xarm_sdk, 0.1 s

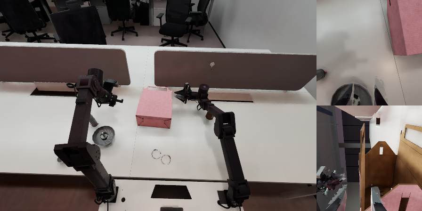R 581 -44 122, 7 100 -1, 0 -1 -100, 28. L 379 322 251, 41 -11 -91, -26 -97 0, 23. Camera -100 75 817, 64 0 -77, 2 -100 2
right.set_servo_cartesian([580.8, -43.5, 122.2, -90.3, 0.0, -4.1])
right.set_gripper_position(267)
left.set_servo_cartesian([379.0, 321.9, 251.4, -179.7, -25.0, -15.0])
left.set_gripper_position(226)

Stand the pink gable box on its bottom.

right.set_servo_cartesian([580.1, -35.7, 121.2, -90.2, 0.5, -4.5])
left.set_servo_cartesian([379.0, 321.9, 251.4, -179.8, -25.0, -15.0])
left.set_gripper_position(231)
